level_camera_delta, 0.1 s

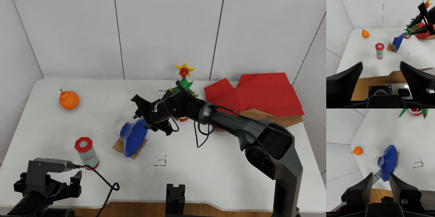R -70 778 557, -51 80 31, 69 60 -41, 41. L -280 726 341, 8 59 81, 99 0 -10, 100. Camera 980, 0 79 62, 100 0 0

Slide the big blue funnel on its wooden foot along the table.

R495506503500500500499
